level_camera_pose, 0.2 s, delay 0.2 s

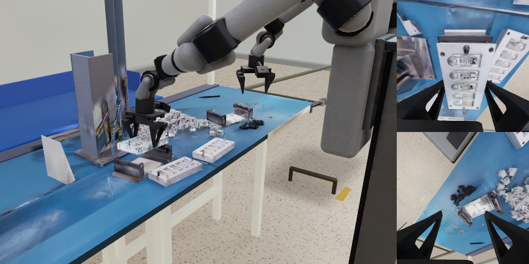R 213 387 1423, 0 100 0, -99 0 -11, 86. L -159 451 1076, -5 100 -8, 87 0 -50, 76. Camera 537, 0 36 93, 100 -1 0
R553597606500600500401500489086 L460613519495600492587500450076

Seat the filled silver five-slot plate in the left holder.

R553597606500600500401500489087 L460615519494599491587501451035
